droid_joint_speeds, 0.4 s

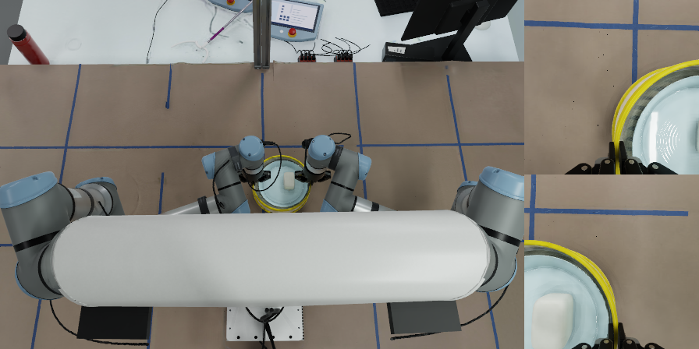R joints 32 -61 106 -95 110 67, 404 -176 107, 0 0 -100, -1 -100 0, 8. L joints -27 -138 -91 -84 -108 -70, 406 37 108, 0 0 -100, -1 -100 0, 8. Camera -154 17 1636, 36 -1 -93, -2 -100 0

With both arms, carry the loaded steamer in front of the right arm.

[0.04, -0.12, 0.07, 0.04, 0.02, -0.03, 1.00, 0.03, -0.12, 0.12, 0.00, 0.02, -0.02, 1.00]
